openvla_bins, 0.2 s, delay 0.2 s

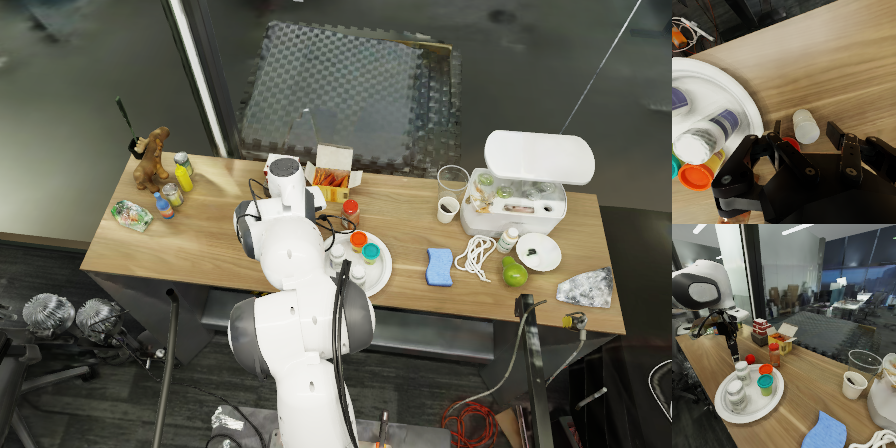R -113 52 1321, 1 53 85, -90 -36 24, 63. Camera 1198, 0 -52 -85

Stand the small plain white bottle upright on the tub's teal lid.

128 128 128 128 128 129 73
